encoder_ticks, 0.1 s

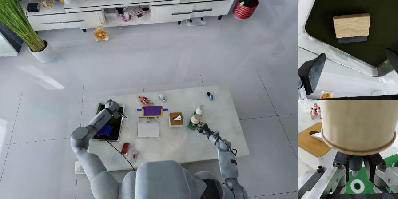R joints -82 50 37 79 27 10 -41, 457 -366 145, 79 47 -40, 53 -85 4, 21. L joints -5 -55 72 -57 41 -16 46, 632 333 78, 34 19 -92, -50 87 -1, 82. Camera 69 29 1474, 42 -2 -91, -7 -100 -1
1114,2615,2471,2942,2360,2159,1586,21,1987,1421,2863,1397,2516,1869,2576,82

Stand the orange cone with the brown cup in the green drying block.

1131,2624,2472,2898,2383,2178,1564,0,1987,1421,2863,1397,2516,1869,2576,82
